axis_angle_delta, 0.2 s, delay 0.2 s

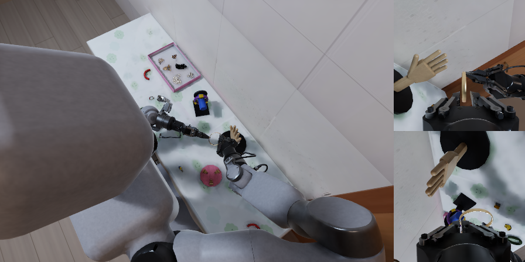R 389 52 207, 31 74 -60, -89 0 -46, 3. L 340 82 187, 56 -83 0, -41 -28 87, 19. Camera 107 -174 1105, 21 31 -93, 83 -56 0

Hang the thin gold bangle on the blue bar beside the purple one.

right position: 0.0 0.0 0.0; gripper: 0.0
left position: 0.1 -0.2 0.2; rotation: 0.42 -0.89 0.19 0.1; gripper: 1.5
